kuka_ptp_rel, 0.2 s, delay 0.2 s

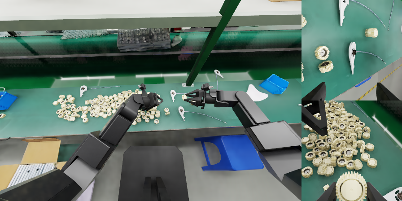R joints -14 35 15 -77 -20 69 3, 503 -180 178, 26 90 -35, 96 -27 2, 30. L joints 9 -10 -33 101 66 33 -52, 484 -20 155, 32 -73 -61, 2 -63 77, 51. Torso joints 22. Base. Camera 218 24 641, 50 0 -87, 0 -100 0

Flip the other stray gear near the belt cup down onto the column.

R: PTP_REL {A1 -2.25, A2 2.87, A3 3.62, A4 0.65, A5 -5.08, A6 -2.45, A7 9.04}
R: GRIP(23.4)
L: PTP_REL {A1 2.90, A2 1.60, A3 -5.96, A4 -0.20, A5 -6.78, A6 8.65, A7 -2.20}
L: GRIP(50.9)
